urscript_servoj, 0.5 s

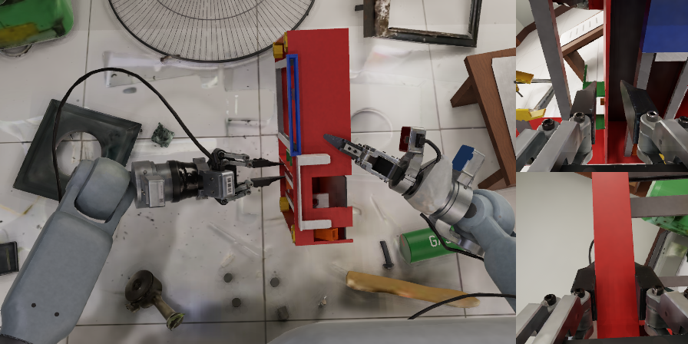R joints -65 55 3 81 82 -23 -59, 413 -56 363, 40 88 25, 45 5 -89, 25. L joints 61 -55 -8 -88 -4 -29 56, 386 22 282, 17 -95 -26, -89 -3 -45, 21. Camera 105 62 1183, 30 -1 -96, -2 -100 0
servoj([-1.1291, 0.9630, 0.0551, 1.4059, 1.4305, -0.4035, -1.0336]) # right
rq_move(193) # right
servoj([1.0677, -0.9603, -0.1394, -1.5417, -0.0648, -0.5101, 0.9745]) # left
rq_move(203) # left

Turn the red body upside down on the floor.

rq_move(255) # right
servoj([1.0273, -1.0339, -0.0932, -1.5061, -0.0069, -0.4853, 0.9544]) # left
rq_move(204) # left
